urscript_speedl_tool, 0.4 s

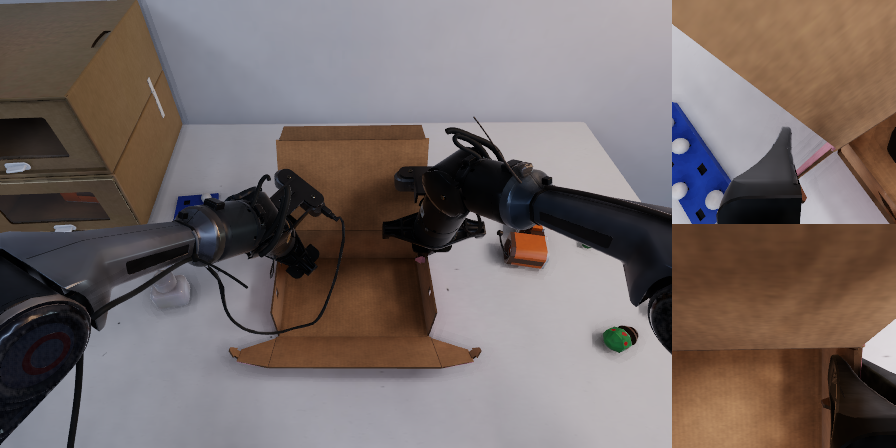R 134 513 395, 0 95 30, 100 0 -1, 5. L -93 525 412, 1 85 52, 75 34 -57, 74. Camera 575, -1 76 65, 100 1 0

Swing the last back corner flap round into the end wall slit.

speedl(in_tool([0.000, 0.000, 0.000, 0.00, 0.00, -0.01]), a=5) # right
rq_move(250) # right
speedl(in_tool([-0.024, 0.007, -0.024, -0.10, -0.14, -0.27]), a=5) # left
rq_move(86) # left
